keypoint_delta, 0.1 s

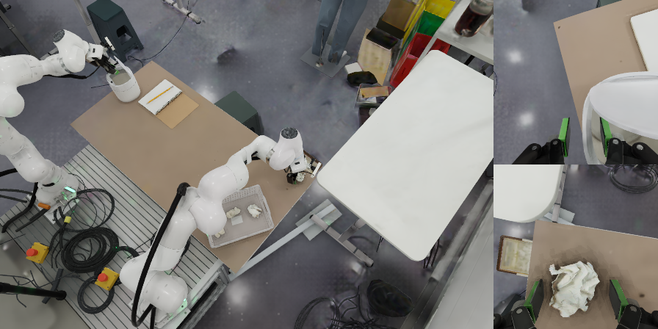R 240 1437 637, 22 97 -14, -51 -1 -86, 79. L -725 1322 1219, 34 90 26, 60 0 -80, 37. Camera 1449, -1 90 44, 100 1 0

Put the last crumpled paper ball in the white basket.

R501501501479500465520500535 L500500500497500504503500497
